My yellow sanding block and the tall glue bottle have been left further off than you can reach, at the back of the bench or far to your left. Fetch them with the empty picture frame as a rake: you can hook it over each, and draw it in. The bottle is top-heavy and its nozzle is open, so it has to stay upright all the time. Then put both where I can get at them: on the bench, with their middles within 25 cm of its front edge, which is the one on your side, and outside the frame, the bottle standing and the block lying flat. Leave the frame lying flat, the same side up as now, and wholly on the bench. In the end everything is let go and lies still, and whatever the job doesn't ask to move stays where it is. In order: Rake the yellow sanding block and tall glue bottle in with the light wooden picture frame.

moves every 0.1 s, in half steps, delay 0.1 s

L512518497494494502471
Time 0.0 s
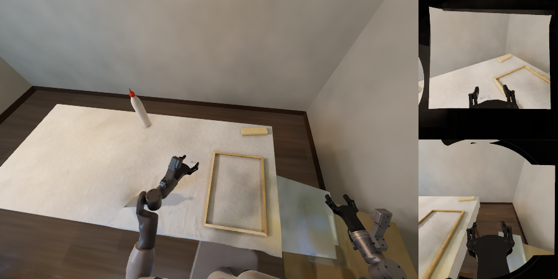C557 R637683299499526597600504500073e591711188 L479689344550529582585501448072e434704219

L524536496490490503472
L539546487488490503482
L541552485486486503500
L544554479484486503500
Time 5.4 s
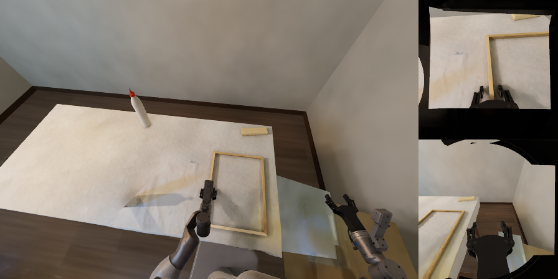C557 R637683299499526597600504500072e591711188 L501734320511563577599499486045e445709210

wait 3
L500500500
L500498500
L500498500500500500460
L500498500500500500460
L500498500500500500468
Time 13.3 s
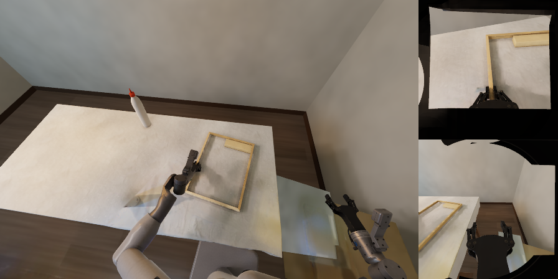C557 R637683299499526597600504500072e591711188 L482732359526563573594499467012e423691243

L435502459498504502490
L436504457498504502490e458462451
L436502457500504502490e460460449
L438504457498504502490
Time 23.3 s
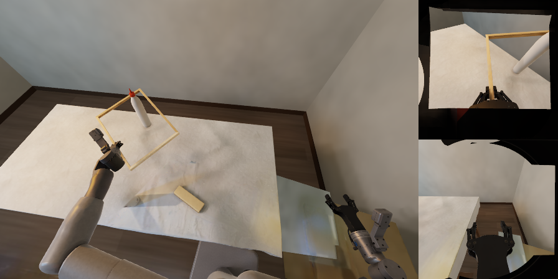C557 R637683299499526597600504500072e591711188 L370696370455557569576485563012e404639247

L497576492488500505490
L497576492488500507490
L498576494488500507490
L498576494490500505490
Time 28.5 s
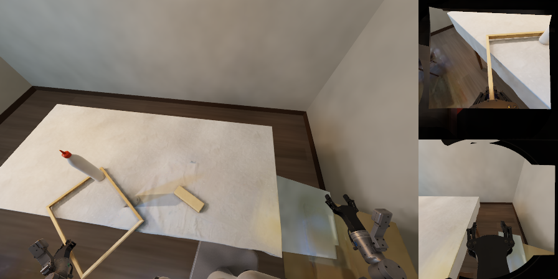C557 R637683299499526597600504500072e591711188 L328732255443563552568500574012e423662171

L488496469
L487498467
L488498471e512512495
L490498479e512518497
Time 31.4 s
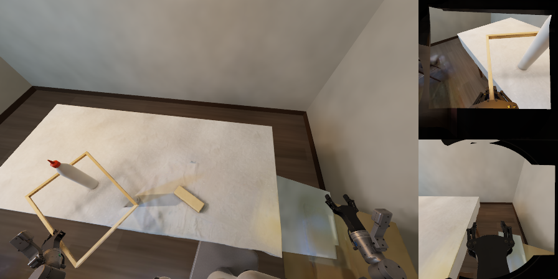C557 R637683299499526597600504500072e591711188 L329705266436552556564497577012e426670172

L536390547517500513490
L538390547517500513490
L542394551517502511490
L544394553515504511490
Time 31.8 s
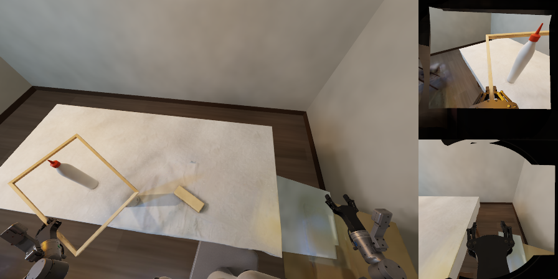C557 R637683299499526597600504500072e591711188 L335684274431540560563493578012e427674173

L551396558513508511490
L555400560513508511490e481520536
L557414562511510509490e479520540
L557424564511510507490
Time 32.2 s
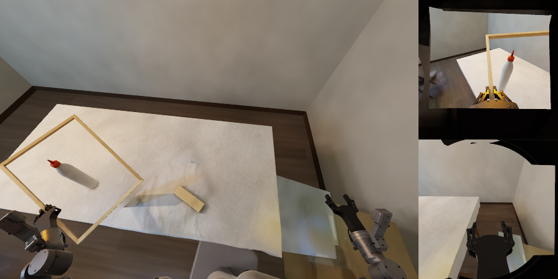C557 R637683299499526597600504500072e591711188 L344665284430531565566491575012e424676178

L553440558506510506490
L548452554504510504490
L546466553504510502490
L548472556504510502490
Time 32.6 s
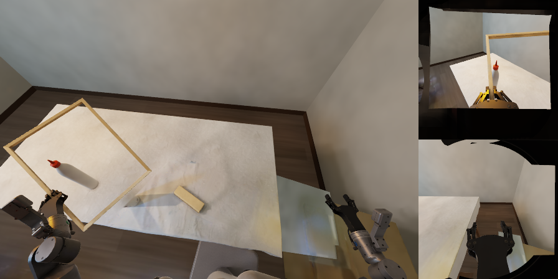C557 R637683299499526597600504500072e591711188 L353655295433526570570490571012e419677185

L551488560500510502490
L551498564500510502490
L545516563500510500490
L543528561498510498490
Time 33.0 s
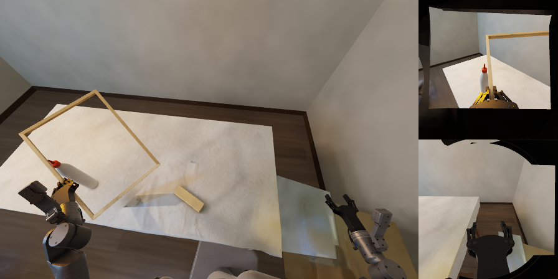C557 R637683299499526597600504500072e591711188 L362653306437525573573490567012e415676190

L536540553496508498490
L532546550494506496490e490506527
L527556544492504497490e492506527
L525556542494506496490
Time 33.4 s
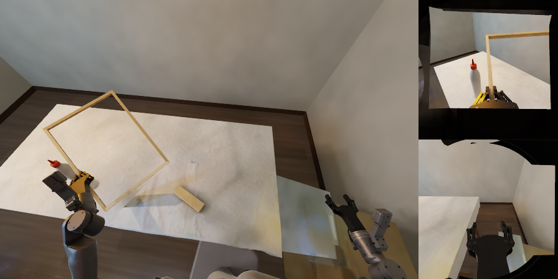C557 R637683299499526597600504500072e591711188 L368661315440529574576491565012e413676195

L523562536492504495490
L519564535492504495490
L518566531490504495490
L514568527490502495490
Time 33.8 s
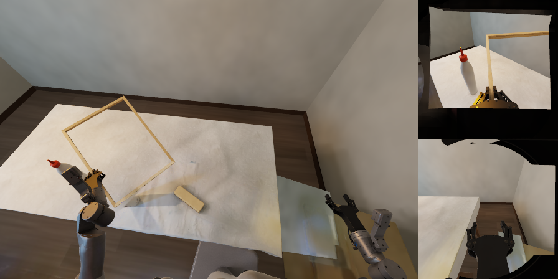C557 R637683299499526597600504500072e591711188 L371673322442535574577492564012e411676198

L512568525490502495490
L512568521488502495490
L510568519488502495490
L508568519487502493490
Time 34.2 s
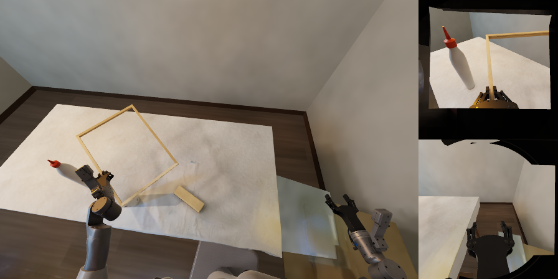C557 R637683299499526597600504500072e591711188 L373687325444544570576494564012e410675202

L506570520487502493490e498508524
L503568518490502495490e498510524
L505568518490502495490
L503568518490502495490
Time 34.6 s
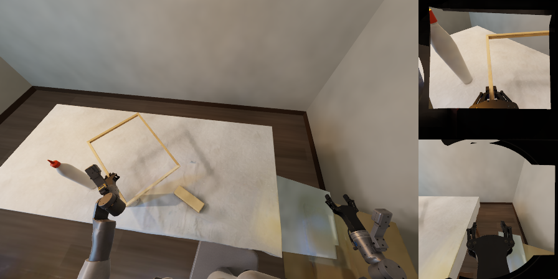C557 R637683299499526597600504500072e591711188 L373702328446552566576496565012e409675206

L503568516490502495490
L501570514490502495490
L501570514490502495490
L501564514492502497490
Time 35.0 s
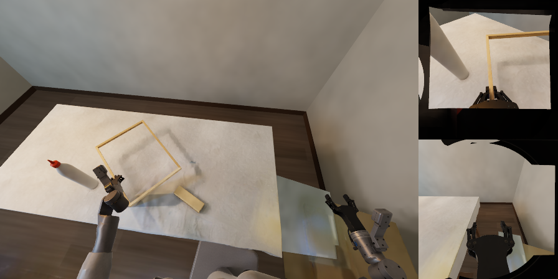C557 R637683299499526597600504500072e591711188 L372716330448559562576499565012e408675210

L503540510
L503532508498500498490
L503530508
L505532508498502498490
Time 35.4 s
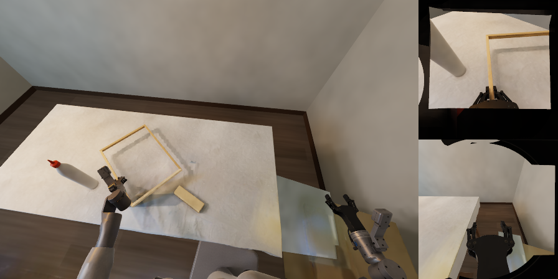C557 R637683299499526597600504500072e591711188 L371725331449562560576499565012e407675213

L505526508
L505516508e505510508
L504512506e504510506
L504514504
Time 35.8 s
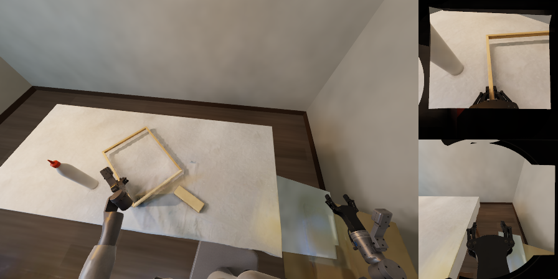C557 R637683299499526597600504500072e591711188 L371729332450563560576500565012e408676214

L504516504
L504516504
L504516504498502500490
L504508504
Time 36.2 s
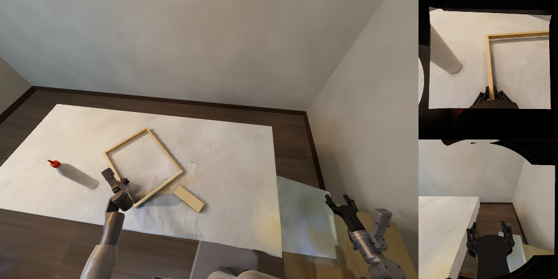C557 R637683299499526597600504500072e591711188 L371733332450563559576500565012e408677214

L504502506
L504500506
L504500506
L504500504
L504500504
L504500504
hold
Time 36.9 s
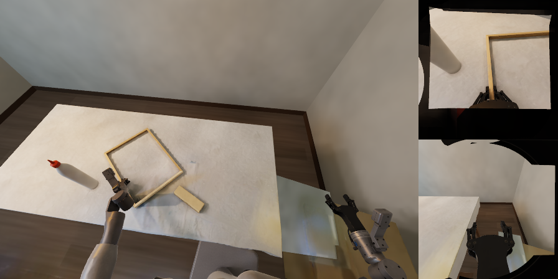C557 R637683299499526597600504500072e591711188 L372733332450563559576500565012e408677215

hold
hold
L500500500500500500532
L500500500500500500532
L500500500500500500526
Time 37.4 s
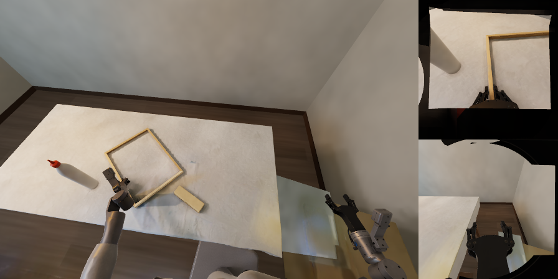C557 R637683299499526597600504500072e591711188 L372733332450563559577500564026e408677215

L500500500500500500508
hold
hold
hold
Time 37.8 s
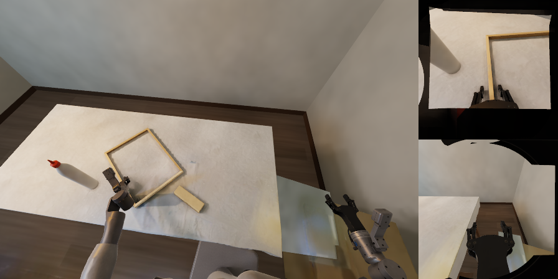C557 R637683299499526597600504500072e591711188 L372733333450563559577500564043e408676215

L504482496
L507466491
L511436485
L514416479
L513410481
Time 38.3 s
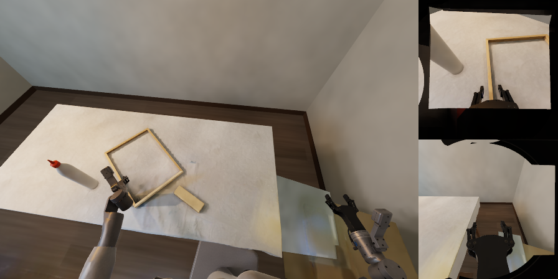C557 R637683299499526597600504500072e591711188 L374724330450564559577500564043e408676213

L511420483
L505456490
L500484496
L498502496
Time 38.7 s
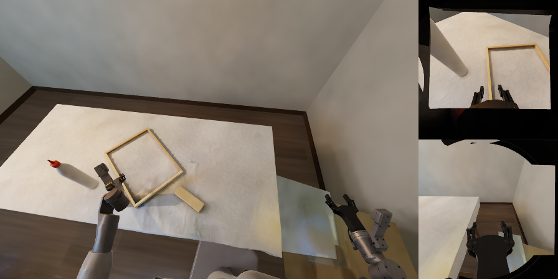C557 R637683299499526597600504500072e591711188 L376712328450563560577500564043e408675210

L498500496
hold
hold
hold
hold
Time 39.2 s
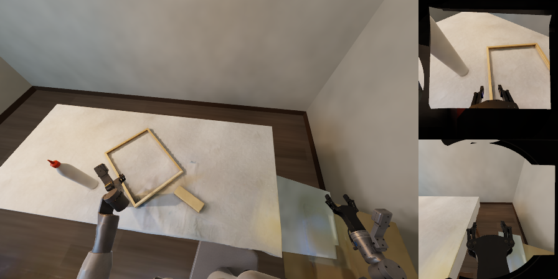C557 R637683299499526597600504500072e591711188 L376712328450563560577500564043e408675210

hold
hold
hold
hold
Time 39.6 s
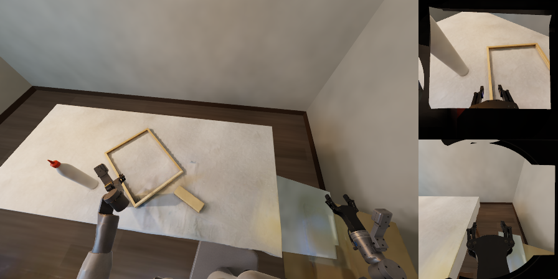C557 R637683299499526597600504500072e591711188 L376712328450563559577500564043e408675210

hold
hold
hold
hold
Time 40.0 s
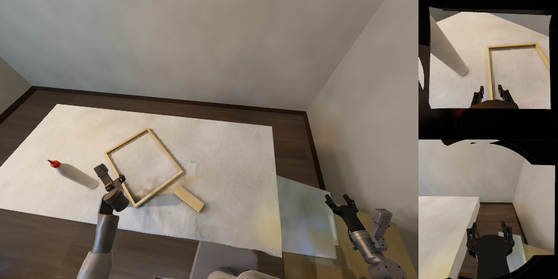C557 R637683299499526597600504500072e591711188 L376712328450563559577500564043e408675210

hold
hold
hold
hold
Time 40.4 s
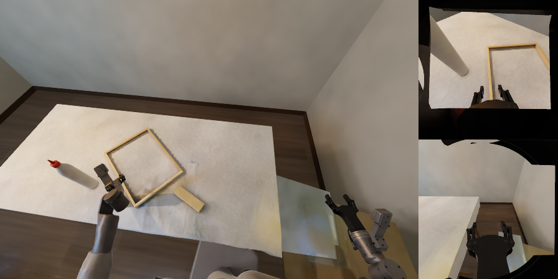C557 R637683299499526597600504500072e591711188 L376712328450563559577500564043e408675210

done
